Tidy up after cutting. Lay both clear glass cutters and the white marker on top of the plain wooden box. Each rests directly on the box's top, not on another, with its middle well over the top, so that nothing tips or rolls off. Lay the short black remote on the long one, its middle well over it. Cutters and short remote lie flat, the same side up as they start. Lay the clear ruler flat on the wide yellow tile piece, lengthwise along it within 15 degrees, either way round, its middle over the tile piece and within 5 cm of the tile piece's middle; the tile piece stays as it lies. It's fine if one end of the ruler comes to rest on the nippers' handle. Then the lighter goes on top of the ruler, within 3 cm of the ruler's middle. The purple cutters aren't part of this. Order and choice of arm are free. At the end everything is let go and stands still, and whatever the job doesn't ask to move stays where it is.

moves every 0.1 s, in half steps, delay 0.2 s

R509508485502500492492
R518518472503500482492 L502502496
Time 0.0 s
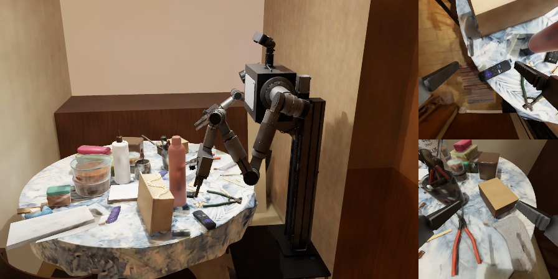C520 R481674795420559490488501599093e601660821 L488678594474596495492503600093e545661593

R531528448504500469480 L502502496
R542538428505498459482
R548538415506498456476
R554538409507498455481
R556536405505498459480
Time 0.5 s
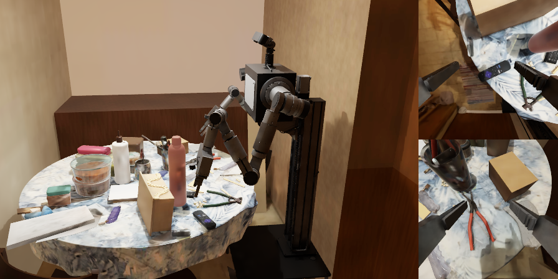C520 R494684776446584492486500599059e579670802 L488678594474596495492503600093e545661593

R558536404505498464486
R561536405506498465486
R563536406506498468489
R565534407505498473491
R565532407506496475494
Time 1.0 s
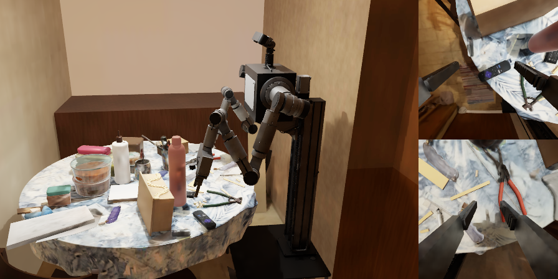C520 R509693752475597495483501599036e566671779 L488678594474596495492503600093e545661593

R567532408505496478500
R568530410505498482500
R562528418504498483500
R556526424503496486500
R541520448504498491500
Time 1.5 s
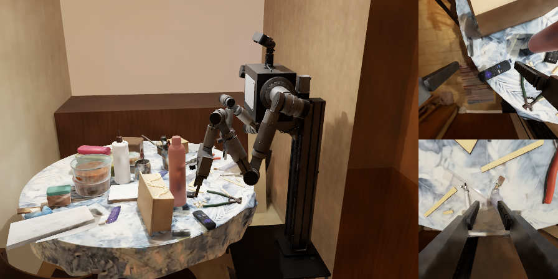C520 R526701727494600497480502598031e571666764 L488678594474596495492503600093e545661593

R525512468503498493500
R510506486
hold
R499502503
R499502503
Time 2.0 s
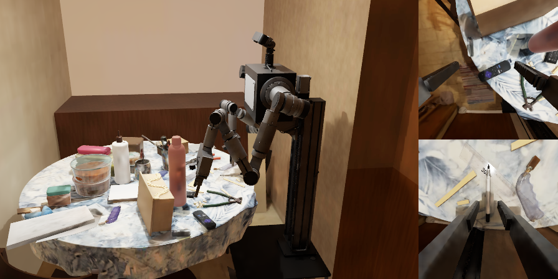C520 R533704718500600499478501598031e575663759 L488678594474596495492503600093e545661593

R500504504
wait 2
R503518501500502500500
R507536500
R509554499500502500500
R509566499
R507552500
R503534501
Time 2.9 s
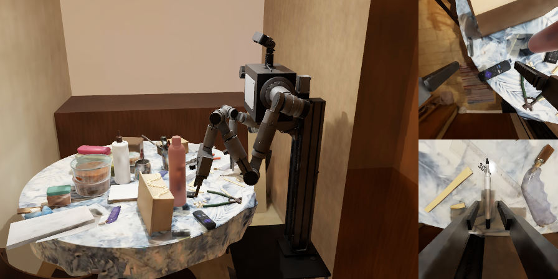C520 R534716718500600499480501598031e579665763 L488678594474596495492503600093e545661593

R500516500500502500470
R501504502500502500470
R501500502500500500481
R500500500500500500491
R500500500500500500491
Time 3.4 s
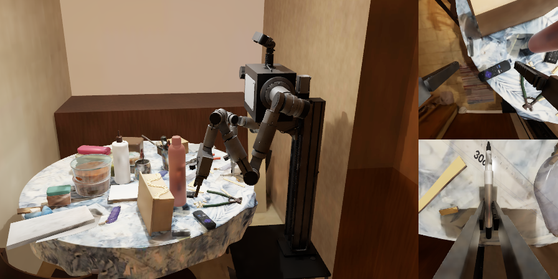C520 R534719718500600499481501598010e580665765 L488678594474596495492503600093e545661593

R500500500500500500491
R500486500
R500472500
R495456503
R491444508
R489458509
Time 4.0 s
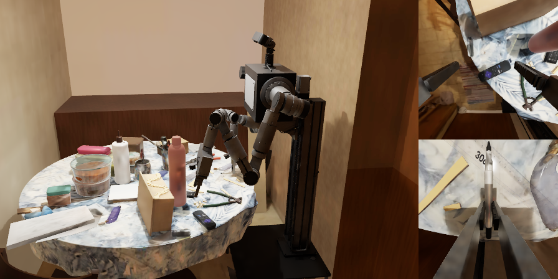C520 R534712719500600499481501598010e579665763 L488678594474596495492503600093e545661593

R489474509
R495486503
R498496501
hold
hold
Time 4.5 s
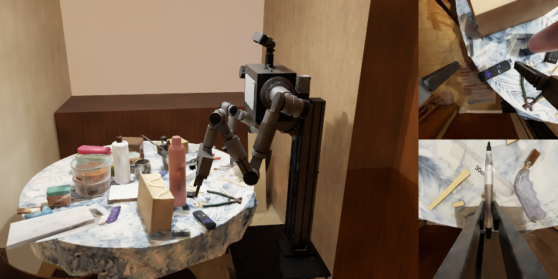C520 R533707720500600499481501598010e575665761 L488678594474596495492503600093e545661593

R487496513500492500491
R471490525500486500491
R447482547500478500491
R431476567500470500491
R419472577500468500491
R414470580500466500491
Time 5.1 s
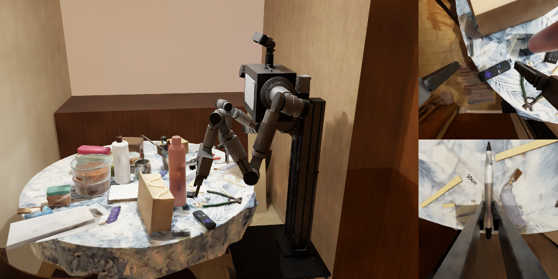C520 R523703730501600499464501593010e564666766 L488678594474596495492503600093e545661593

R412468582501464502491
R410468583501464502491
R411470584500464500491
R411472584500464500491
R411474584501464502491
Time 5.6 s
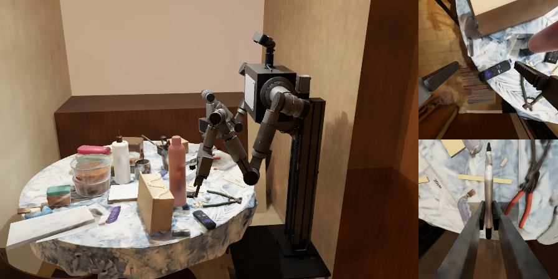C520 R499695752501600499433501574010e538666780 L488678594474596495492503600093e545661593

R411476584501464502491
R412482586500464500491
R411484587500462500491
R411488587500462500491
R411492587500464500491
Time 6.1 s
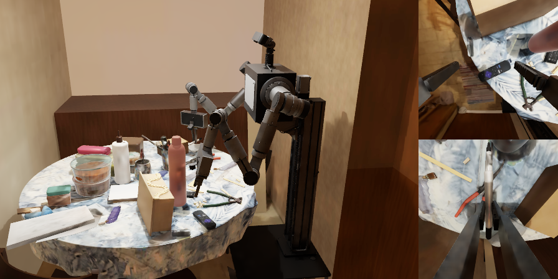C520 R475690775501600500410501544010e519659799 L488678594474596495492503600093e545661593

R411496587500464500491
R410498585500462500491
R416506581501466502491
R422514575501470502491
R456536542500482500491
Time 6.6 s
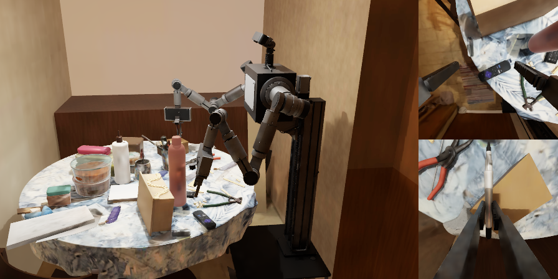C520 R451690798501600500400501509010e508649814 L488678594474596495492503600093e545661593

R487552513
R501544502
R503528501
R500512500
hold
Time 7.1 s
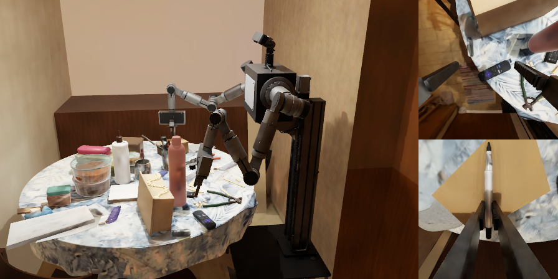C520 R445699803500600500400500501010e507647818 L488678594474596495492503600093e545661593

hold
hold
R500500500500500500514
R500500500500500500512
R500500500500500500506
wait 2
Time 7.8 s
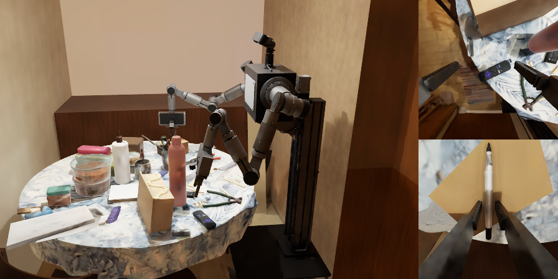C520 R445699803500600500400500501022e507647818 L488678594474596495492503600093e545661593

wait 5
R500480500
R500460500
R519446486500504500506
R540438470498510501506
R568466447498518501516
R590494429500524500513
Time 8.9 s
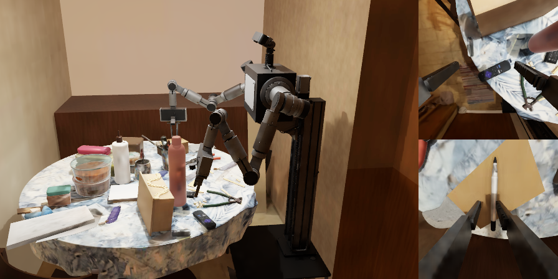C520 R450689800500600500400500505027e508648816 L488678594474596495492503600093e545661593

R600510425500524500513
R600512425500524500508
R600516425500524500507
R600520425500524500505
R598522426500524500500
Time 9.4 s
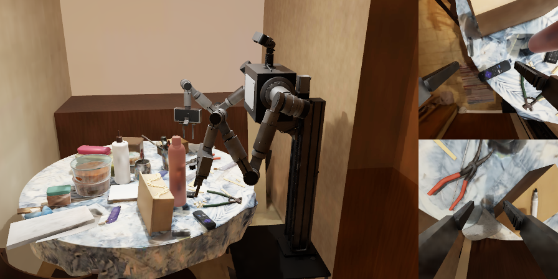C520 R476690781499600499404500529051e519659806 L488678594474596495492503600093e545661593

R597524425499524498500
R599526424499524498500
R600526425500522500500
R598526426498522501500
R598528426498524501500
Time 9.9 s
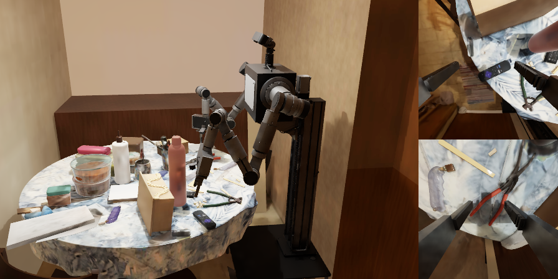C520 R502696761500600500414500551053e538668791 L488678594474596495492503600093e545661593

R591526431499522498500
R583522436499520498500
R559516455500514500500
R538510474500508500500
R518504487
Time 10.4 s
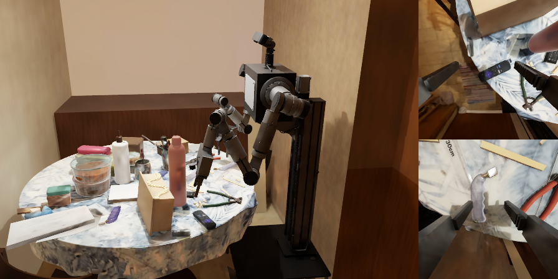C520 R525703744500600499426501567053e558672781 L488678594474596495492503600093e545661593

R505502497
hold
hold
hold
R501518497
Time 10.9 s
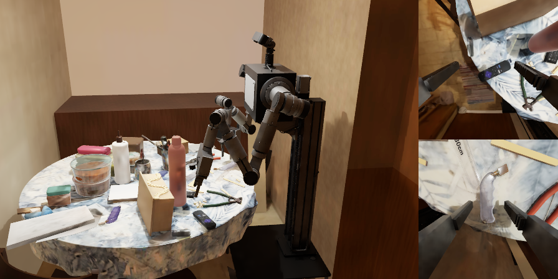C520 R527703742500600499427501569053e563672780 L488678594474596495492503600093e545661593

R502534496500502500500
R503552498
R503564498
R503548501
R501532502
R501516502502502499460
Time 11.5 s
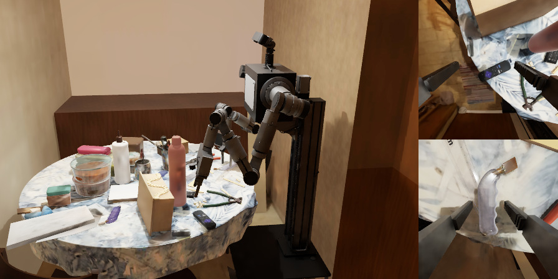C520 R527716741499600499428500569053e568673784 L488678594474596495492503600093e545661593

R501502502502502499460
R499500498500500500460
R500500500500500500465
R500500500500500500465
R500500500500500500465
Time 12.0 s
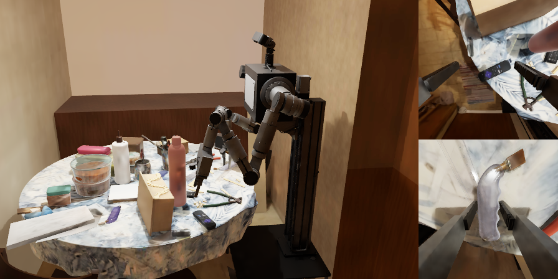C520 R527718742500600499429500570036e569673785 L488678594474596495492503600093e545661593

R500486500
R500472500
R494456502
R489444505
R487456506
R487472506
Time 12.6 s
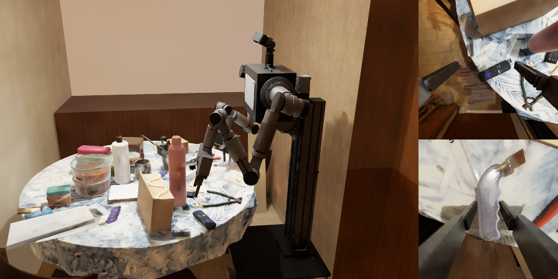C520 R527709742501600500429501570036e566672782 L488678594474596495492503600093e545661593

R492488503
hold
hold
hold
R483494511500498500490
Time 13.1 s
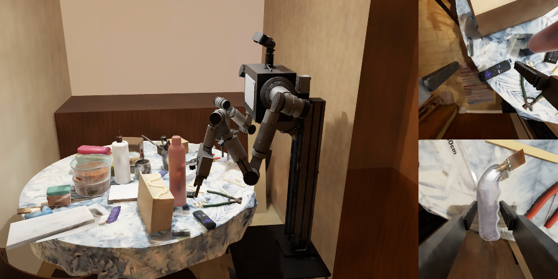C520 R525706743500600500429501570036e559672781 L488678594474596495492503600093e545661593

R469490522500494500490
R444482538500490500490
R422474552500488500490
R408470560498486501490
R401468565498486501490
R400468566501486502490
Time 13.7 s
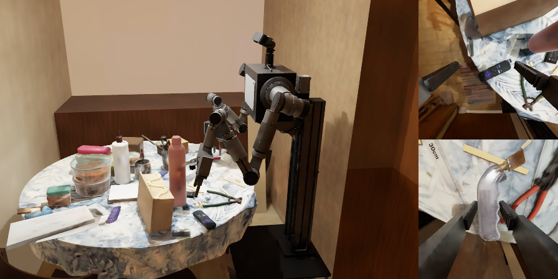C520 R508700754500600499421501562036e545670786 L488678594474596495492503600093e545661593

R400470563501484502490
R398472564500484500490
R398472564500486500490
R396472563500486500490
R395474562500484500490
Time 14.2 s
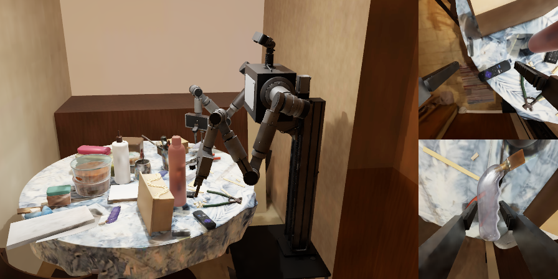C520 R481693772501600499413501549036e523662798 L488678594474596495492503600093e545661593

R393478558499484503490
R391482557499486503490
R391488552500486500490
R389492549500484500490
R395504543500486500490
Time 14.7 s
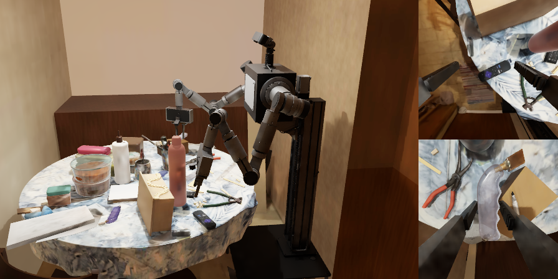C520 R452688787500600499406501535036e506648807 L488678594474596495492503600093e545661593

R401514539501488502490
R445536521501492502490
R485552507
R500544500
R500528500
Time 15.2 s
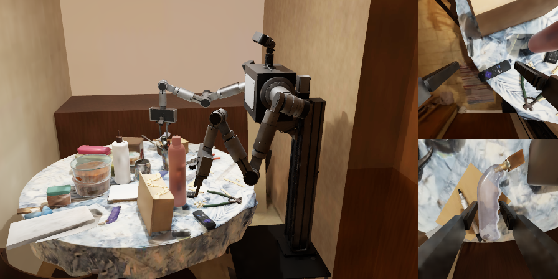C520 R432695794499600499403499526036e497637809 L488678594474596495492503600093e545661593

R500512500
hold
hold
hold
R500502500500500500514
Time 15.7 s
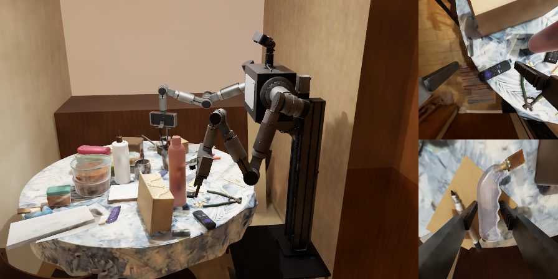C520 R432698794499600499403500526037e498639808 L488678594474596495492503600093e545661593

R500500500500500500512
R500500500500500500509
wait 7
R500482500
R500464500
R520448494500502500500
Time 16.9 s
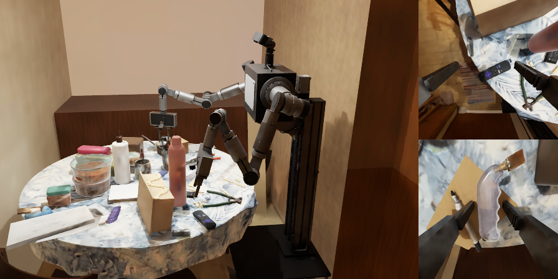C520 R433698794500600499403500526047e498640809 L488678594474596495492503600093e545661593

R539434487
R573464477498506501500
R604494470500508500500
R614506466501506497500
R612506465499508498500e559560484
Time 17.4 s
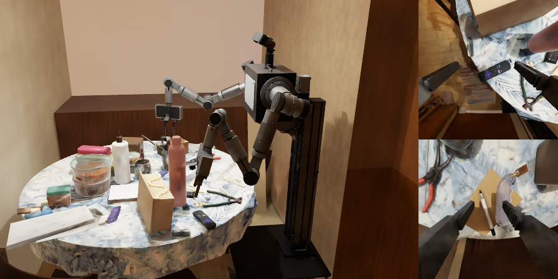C520 R448686790499600499404499529047e503645809 L488678594474596495492503600093e545661593

R614504466500508500505e559556482
R614504466500508500505
R610506461500508500500
R609506455500506500500
R599508440499508498500
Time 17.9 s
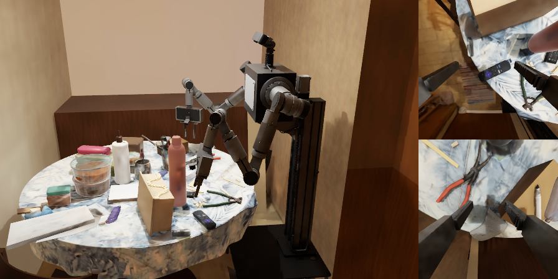C520 R481687779499600499407500537052e520660802 L488678594474596495492503600093e545661593

R590512429499510498500
R567518411500508500505
R545522396500508500505e529510434
R515522389500508500500e515500434
R489524389500508500500
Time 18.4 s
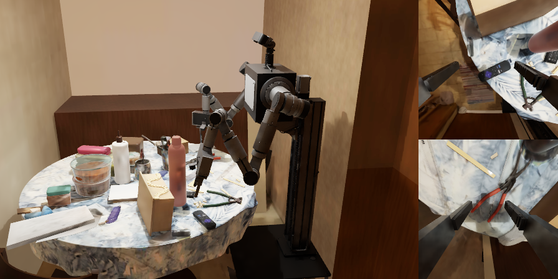C520 R499691759499600499411500546056e529665789 L488678594474596495492503600093e545661593

R469526392500508500500
R454524394500504500500
R446524399500504500500
R440522401498506501500
R445520409
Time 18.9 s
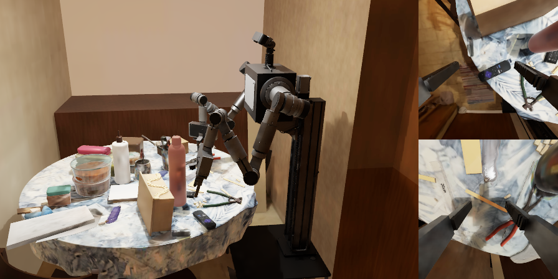C520 R491699730501600499414501551056e529660771 L488678594474596495492503600093e545661593

R452518419500504500500
R466512443
R478506464
R489502483
R498498497
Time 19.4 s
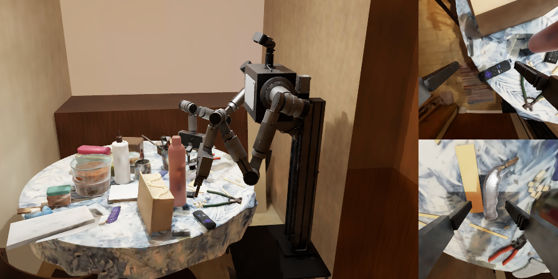C520 R480703711501600499416501554056e523652760 L488678594474596495492503600093e545661593

hold
hold
hold
R497518499500502500500
R494536502
R493550504500504500500
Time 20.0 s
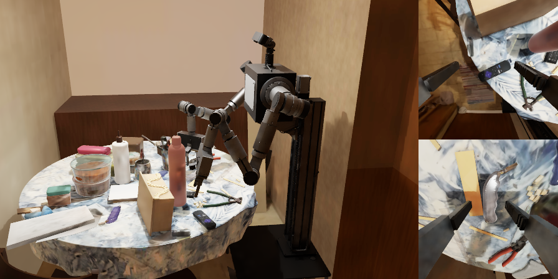C520 R479704710500600498416501554056e523651759 L488678594474596495492503600093e545661593

R495562503
R498548501
R501532502
R500516500500500500460
R500504500500500500460
